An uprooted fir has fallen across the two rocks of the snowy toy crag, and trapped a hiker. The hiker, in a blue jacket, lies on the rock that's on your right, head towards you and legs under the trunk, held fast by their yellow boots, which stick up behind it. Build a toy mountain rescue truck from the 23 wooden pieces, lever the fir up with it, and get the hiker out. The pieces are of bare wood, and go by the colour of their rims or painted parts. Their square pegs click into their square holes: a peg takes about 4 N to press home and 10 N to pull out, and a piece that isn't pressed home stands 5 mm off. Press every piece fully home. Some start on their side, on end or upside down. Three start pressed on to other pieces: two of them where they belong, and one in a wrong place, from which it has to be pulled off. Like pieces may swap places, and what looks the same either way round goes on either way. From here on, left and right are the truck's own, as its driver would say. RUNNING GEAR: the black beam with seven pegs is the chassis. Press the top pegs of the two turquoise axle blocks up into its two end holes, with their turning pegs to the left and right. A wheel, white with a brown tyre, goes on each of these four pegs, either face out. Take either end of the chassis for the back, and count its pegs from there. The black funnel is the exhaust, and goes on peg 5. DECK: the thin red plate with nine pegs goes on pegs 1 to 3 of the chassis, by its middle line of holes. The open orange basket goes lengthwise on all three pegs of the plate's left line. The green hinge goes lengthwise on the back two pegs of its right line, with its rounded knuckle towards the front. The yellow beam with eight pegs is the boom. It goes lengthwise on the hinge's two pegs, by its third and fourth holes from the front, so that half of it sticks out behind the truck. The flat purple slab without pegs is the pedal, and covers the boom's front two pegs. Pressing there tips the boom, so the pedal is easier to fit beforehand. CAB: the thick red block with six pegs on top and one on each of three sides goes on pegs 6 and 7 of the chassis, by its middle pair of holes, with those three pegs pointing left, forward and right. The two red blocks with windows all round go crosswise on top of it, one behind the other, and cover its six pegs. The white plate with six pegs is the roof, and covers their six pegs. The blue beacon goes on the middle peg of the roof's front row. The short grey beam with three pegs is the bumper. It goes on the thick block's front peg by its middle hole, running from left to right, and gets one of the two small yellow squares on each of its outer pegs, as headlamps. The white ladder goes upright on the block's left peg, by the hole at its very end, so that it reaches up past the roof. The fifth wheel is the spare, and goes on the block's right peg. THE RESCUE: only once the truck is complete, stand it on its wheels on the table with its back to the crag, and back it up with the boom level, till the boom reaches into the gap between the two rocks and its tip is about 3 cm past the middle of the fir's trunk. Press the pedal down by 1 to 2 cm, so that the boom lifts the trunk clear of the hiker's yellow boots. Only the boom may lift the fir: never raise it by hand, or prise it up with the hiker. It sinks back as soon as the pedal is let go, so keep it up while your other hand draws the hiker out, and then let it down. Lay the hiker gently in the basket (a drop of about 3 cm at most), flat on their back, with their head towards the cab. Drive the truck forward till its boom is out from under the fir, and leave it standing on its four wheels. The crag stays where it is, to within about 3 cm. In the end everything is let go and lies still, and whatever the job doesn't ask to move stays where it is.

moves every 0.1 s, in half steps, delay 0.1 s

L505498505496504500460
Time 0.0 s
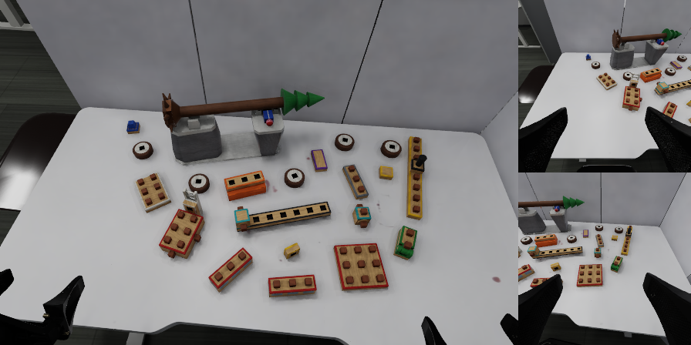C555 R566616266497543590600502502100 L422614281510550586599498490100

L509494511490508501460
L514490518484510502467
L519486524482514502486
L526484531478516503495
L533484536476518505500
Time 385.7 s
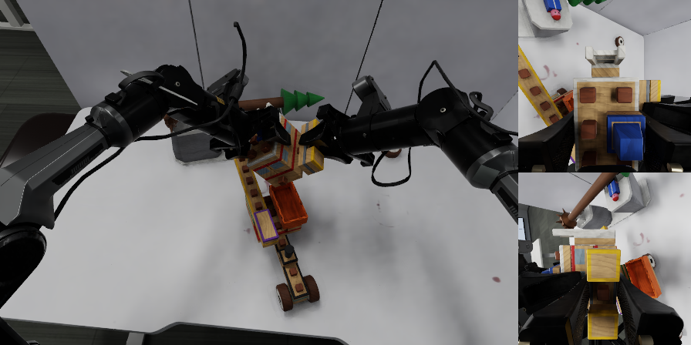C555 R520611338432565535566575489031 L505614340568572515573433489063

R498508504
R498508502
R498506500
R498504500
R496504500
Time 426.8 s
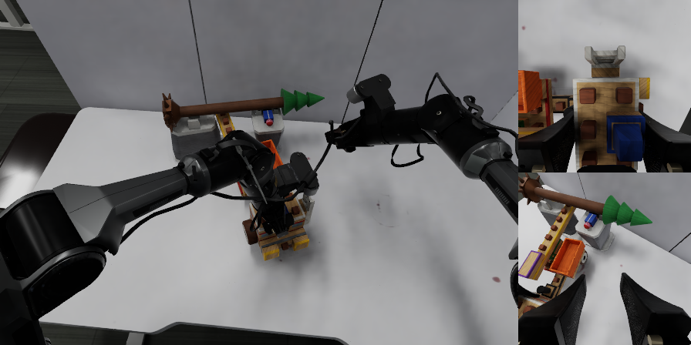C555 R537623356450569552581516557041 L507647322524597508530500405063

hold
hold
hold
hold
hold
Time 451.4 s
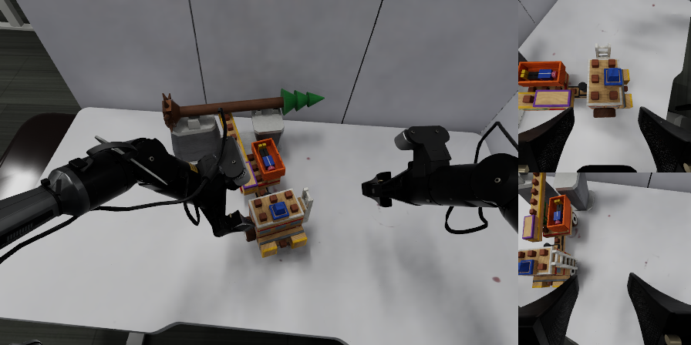C555 R553624324465580549593524526060 L492630318558580515527499404082

R485482478505490511500 L518530512
R488482481503492510500 L516526512
R488484483503492508500 L514524512
R488484483503492508500 L512522513
R488484483503492508500 L511522511
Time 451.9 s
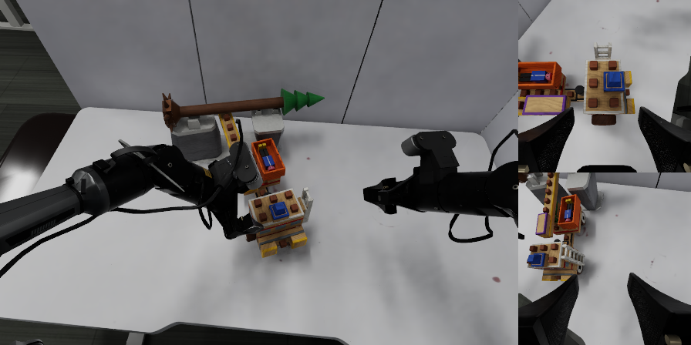C555 R552622321460577549591528530060 L495634319556581515528499404082

R488484483503494508500 L513520511502498504500
R488486487503494508500 L509516509
R489488491503496506500 L505512509
R489490495502496504500 L499512510
R491490495 L499512508
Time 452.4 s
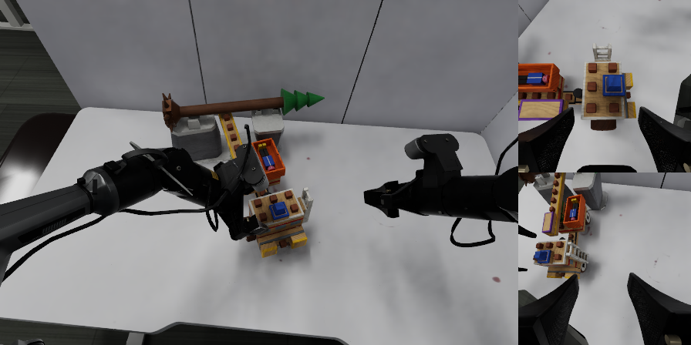C555 R551621319457576548590530532060 L497635319556582516528499404082

R491488495 L499512508
R491488495 L499512508
R492490497 L499510506
R494494499 L498506504
R496496498
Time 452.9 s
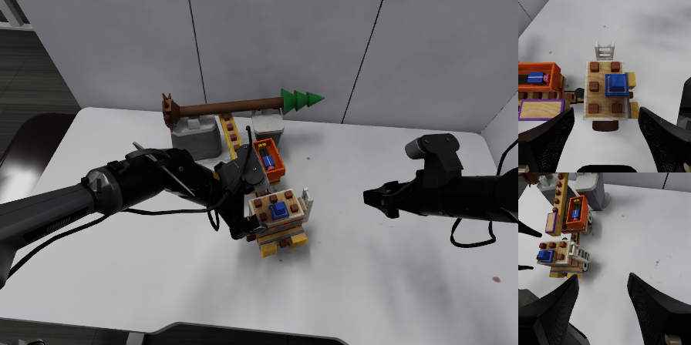C555 R551621319456575548589531533060 L497636320555582517529500404082

hold
hold
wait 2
L510514503500500500495
L517526506500500500495
L523530507
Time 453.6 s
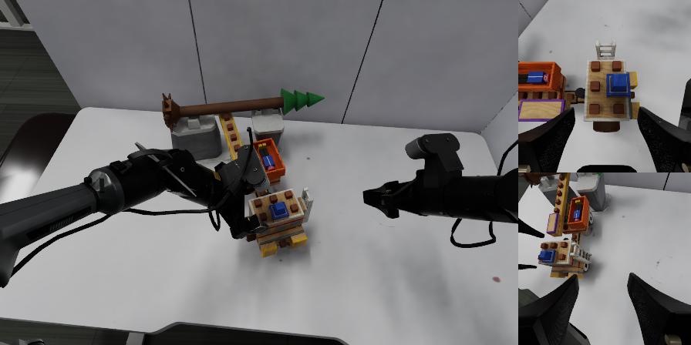C555 R551620318455575548589531533060 L498638321554582517529501404079

L521522504
L518516502
L518512502
L516510502
L516510502
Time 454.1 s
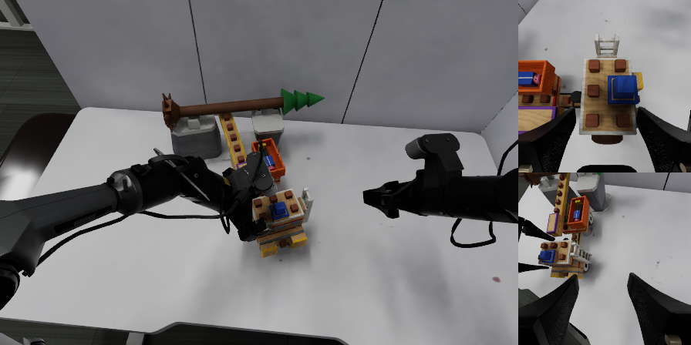C555 R551620318455575548589531533060 L501644322554583517529501404078

L512504503
L512504501
L514506500
L512504501
L510500501
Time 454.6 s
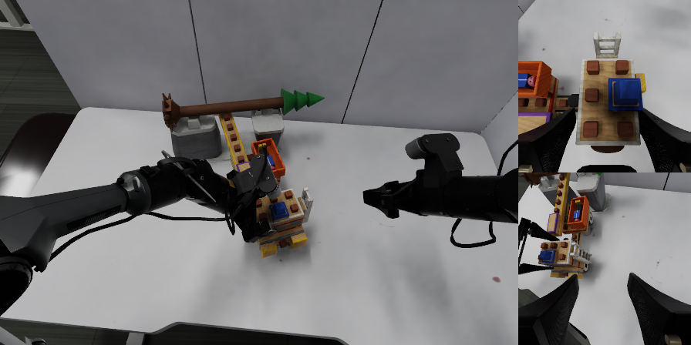C555 R551620318455575548589531533060 L502646322554583517529501404078

L508496499
L508496499
L506496499
L506496499
L504496498500500498460
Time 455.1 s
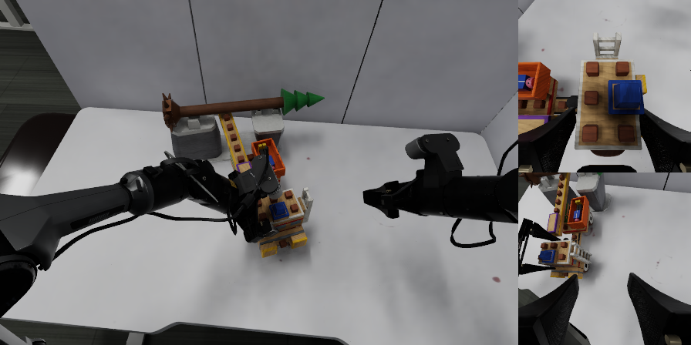C555 R551620318455575548589531533060 L503646323554582517529501404078

L504498498500500498460
L502498500500500500460
L500498500500500500460
L500498500500500500460
hold
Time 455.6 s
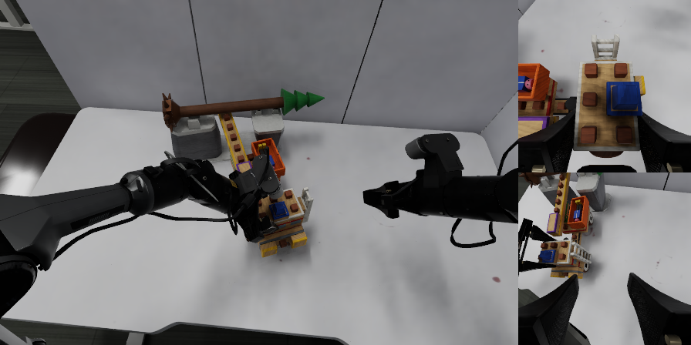C555 R551620318455575548589531533060 L503646322554582517529500404063

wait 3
L500500498
hold
L501500494
L503500490
L504500485
L506500481
L506500479
L505500477
L507500475
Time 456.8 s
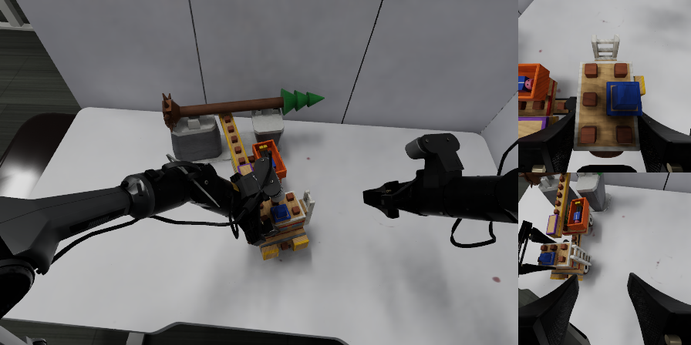C555 R551620318455575548589531533060 L504646321554582517529500404063

L507502471
L508502465
L510502463
L511502456
L510502452
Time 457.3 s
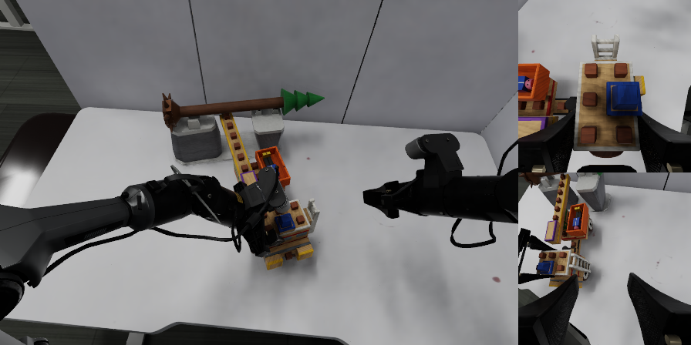C555 R551620318455575548589531533060 L506646315554582517529500404063

L512502448
L510502448
L506500463
L504500469
L503502471
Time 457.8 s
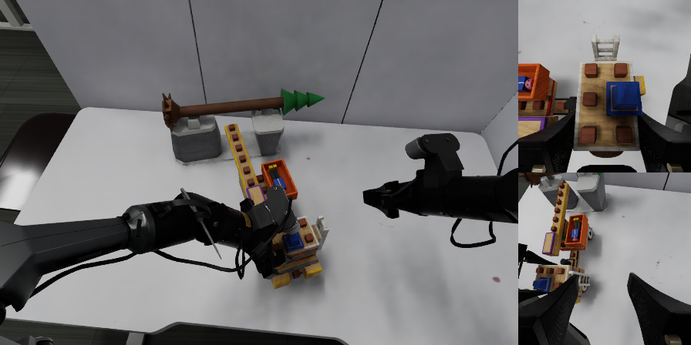C555 R551620318455575548589531533060 L509646306554582517529500404063

L503502471
L501500478
L500502482
L498502484
L500500482
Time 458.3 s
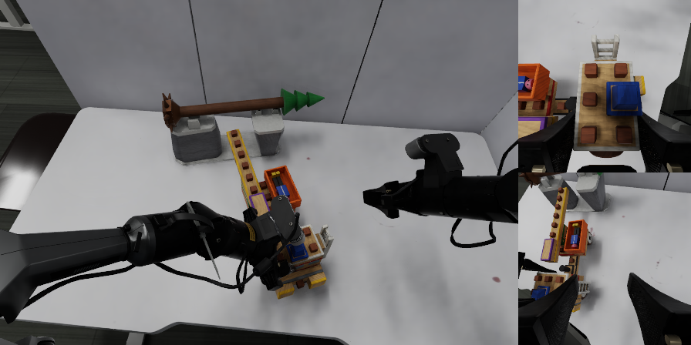C555 R550620318455575548589531533060 L510646302554582517529500404063

L498500484
L499500488
L497502490
L495502495
L496500496
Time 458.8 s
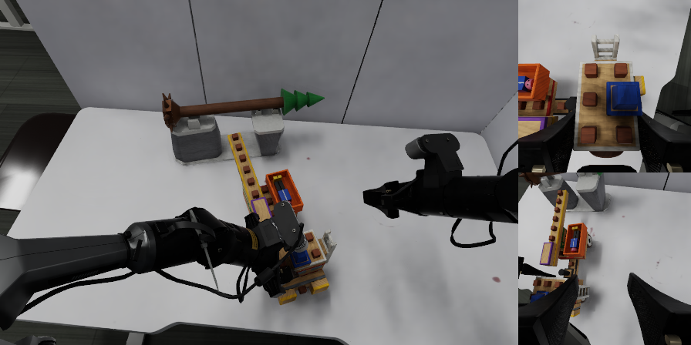C555 R550620318455575548589531533060 L511646299554582517529500404063

L494500497
L494502499
L494502499
L494500501
L494500501
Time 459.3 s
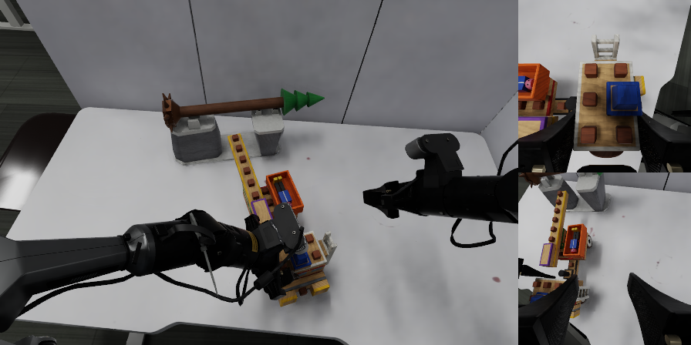C555 R550620318455575548589531533060 L511646299554582517529500404063

L494500501
L496500500
hold
hold
hold
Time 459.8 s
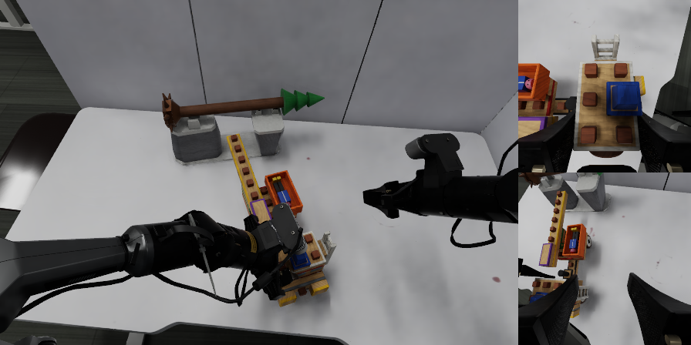C555 R550620318455575548589531533060 L511646298554582517529500404063

L498500500500500500514
L498500500500500500514
L500500500500500500511
hold
hold
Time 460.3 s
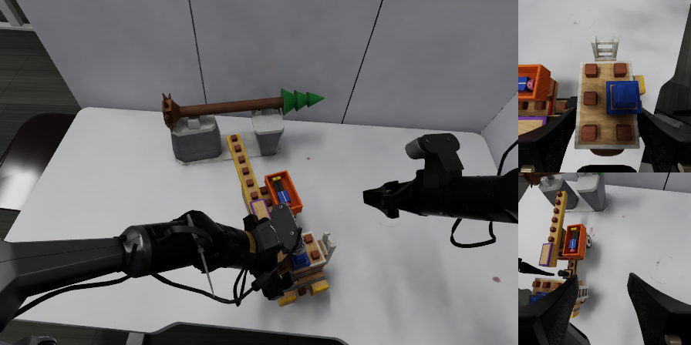C555 R550620318455575548589531533060 L510645298554582518529502404075

hold
L490484497
L477464495
L456434487498498500507
L440414483498498500507
L428426486
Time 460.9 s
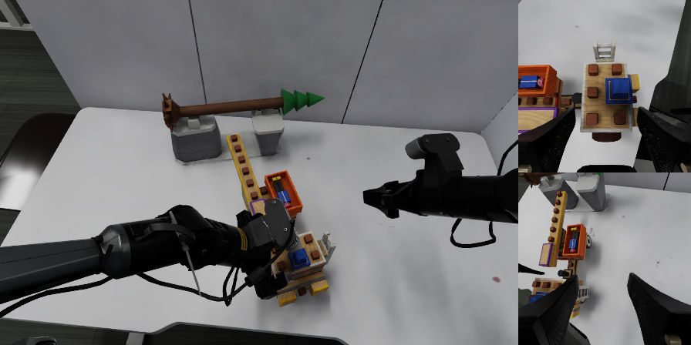C555 R550620318455575548589531533060 L507638297555582517528501404080

L423444493
L423462497496500502500
L422482501494502499500
L422496505493504495500
L434504506495504493500
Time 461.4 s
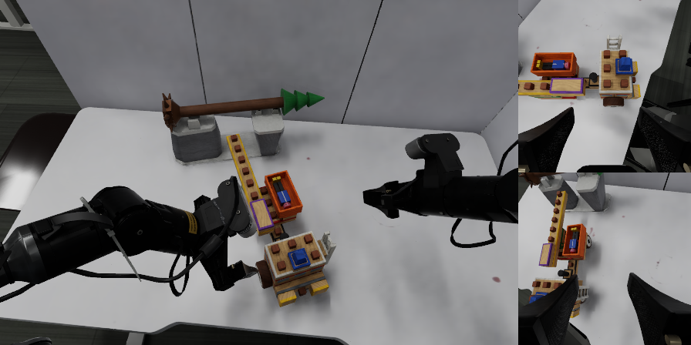C555 R550620318455575548589531533060 L488627298555582517530500404082

L446504506499504490500
L456500505501504488500
L462498504503502488500
L470498502503502488500
L484498500501502492500
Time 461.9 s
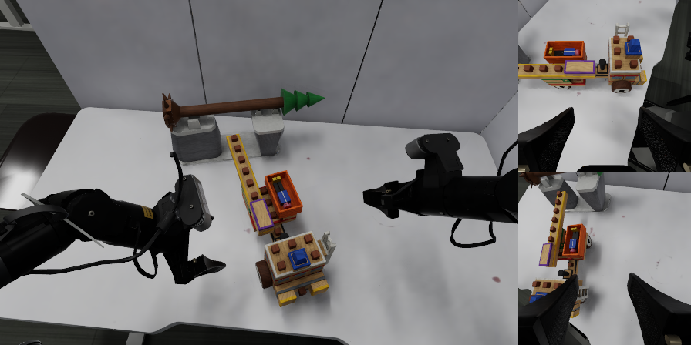C555 R550620318455575548589531533060 L479628300560578517528499404082

L488498499501502492500
L488496499501500492500
L486496500503500492500
L488494499503500490500
L488496499503500490500
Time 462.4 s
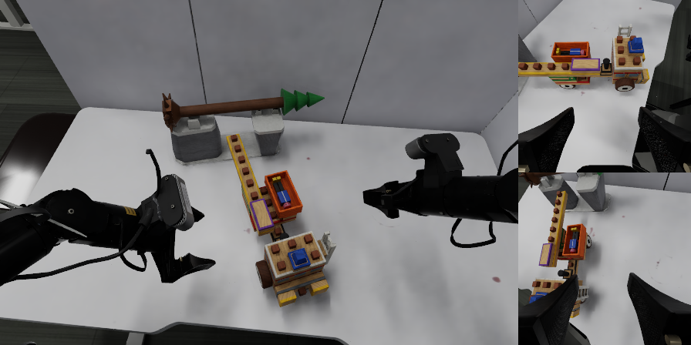C555 R550620318455575548589531533060 L475628301564574520529501404082

L488496499503500490500
L494496499501500494500
L500496496
L504498496
L504498496
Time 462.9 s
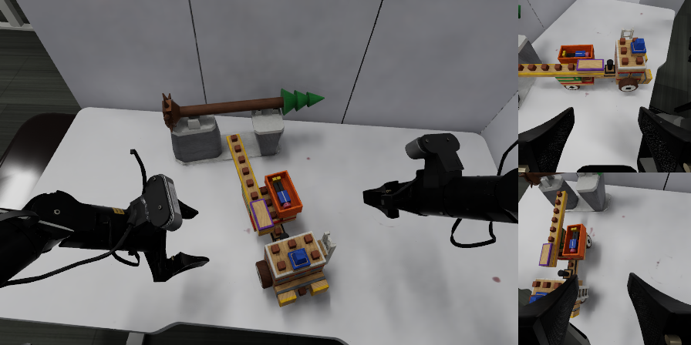C555 R550620318455575548589531533060 L473627302567571522529503404082

L504498496
L504498496
L502500496
L502500496
hold
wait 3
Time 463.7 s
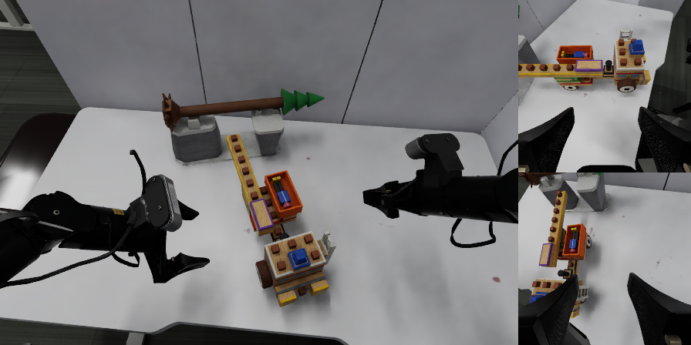C555 R550620318455575548589531533060 L473627301567571522529502404082

hold
hold
hold
hold
hold
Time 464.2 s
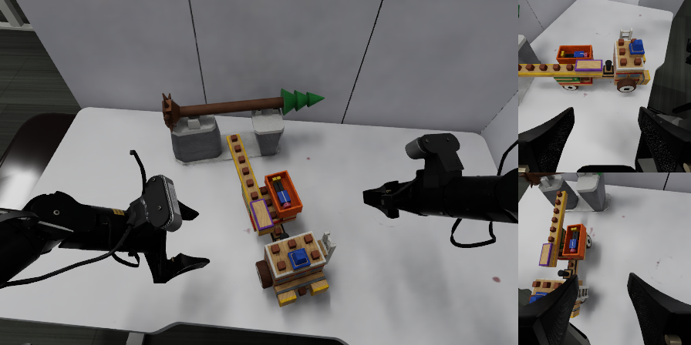C555 R550620318455575548589531533060 L473627301567571521529501404082

hold
hold
hold
hold
hold
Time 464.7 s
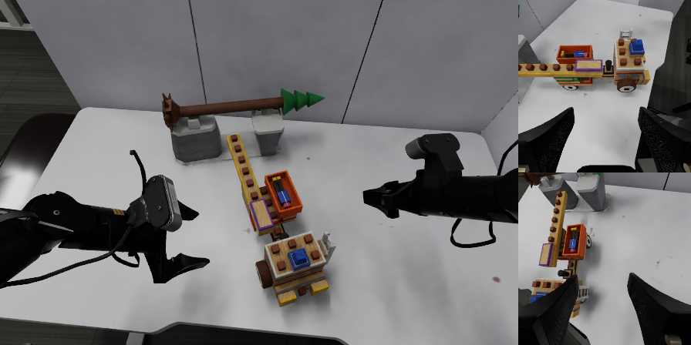C555 R550620318455575548589531533060 L473627301567571521529501404082

done
